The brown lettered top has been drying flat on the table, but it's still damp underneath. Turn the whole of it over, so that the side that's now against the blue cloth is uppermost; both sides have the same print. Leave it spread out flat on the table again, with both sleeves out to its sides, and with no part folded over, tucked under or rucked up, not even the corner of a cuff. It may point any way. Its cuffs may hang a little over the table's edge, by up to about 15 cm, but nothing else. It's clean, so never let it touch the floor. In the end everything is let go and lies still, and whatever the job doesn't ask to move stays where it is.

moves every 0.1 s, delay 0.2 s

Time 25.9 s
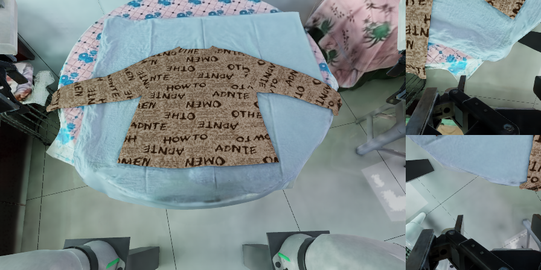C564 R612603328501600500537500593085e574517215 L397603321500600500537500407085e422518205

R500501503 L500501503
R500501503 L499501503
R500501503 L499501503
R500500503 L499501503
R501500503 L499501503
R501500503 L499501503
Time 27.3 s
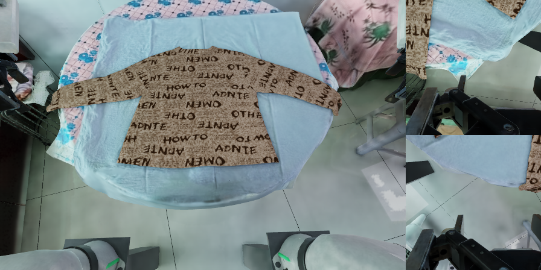C564 R612603329500600500538500593085e575517216 L397603322500600500537500407085e422518206

hold
hold
hold
hold
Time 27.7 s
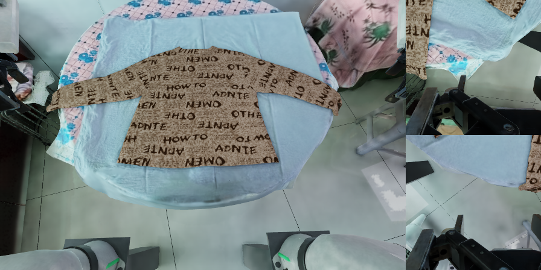C564 R612603329500600500538500593085e575517216 L397603322500600500536500407085e422518206

hold
hold
hold
hold
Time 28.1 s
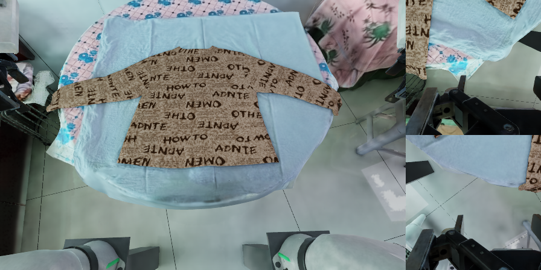C564 R612603329500600500538500593085e575517216 L397603322500600500536500407085e422518206

hold
hold
hold
hold
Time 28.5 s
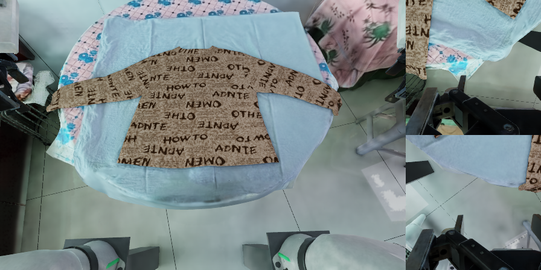C564 R612603329500600500538500593085e575517216 L397603322500600500536500407085e422518206

done
